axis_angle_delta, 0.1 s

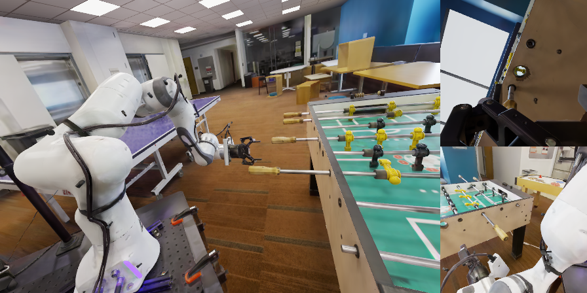R 632 215 76, 68 -73 5, -23 -27 -94, 88. Camera 170 -440 490, 32 85 -41, 89 -42 -19

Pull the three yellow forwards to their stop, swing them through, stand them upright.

position: -5.9 -6.2 0.6; rotation: 0.80 -0.57 0.17 14.6; gripper: 8.8
